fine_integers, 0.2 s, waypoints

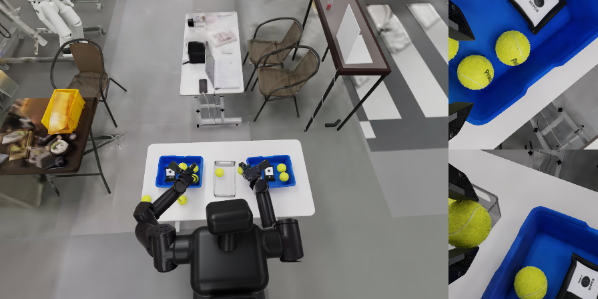R 509 -140 164, 45 14 -88, -79 -40 -46, 62. L 562 218 103, 58 -3 -81, 58 -68 44, 81. Camera -81 14 1602, 46 -2 -89, -6 -100 0
50861,-13997,16408,-23175,14536,-4421,6189,56203,21774,10264,25389,10876,7983,8147

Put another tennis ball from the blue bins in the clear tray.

50543,-13454,16402,-23110,14601,-4363,5138,56683,21917,10062,25438,10763,8125,8262
